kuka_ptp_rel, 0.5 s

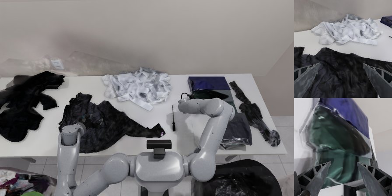R joints -152 64 112 -95 140 19 -61, 531 -362 99, 47 -65 -59, -3 -68 73, 50. L joints 151 -37 -160 -120 -57 41 -38, 353 395 206, 76 -32 -57, -38 -92 1, 83. Camera -200 39 1247, 56 1 -83, -1 -100 -2

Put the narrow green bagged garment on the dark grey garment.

R: PTP_REL {A1 -0.80, A2 -0.28, A3 2.36, A4 0.75, A5 2.75, A6 1.37, A7 0.11}
R: GRIP(50.4)
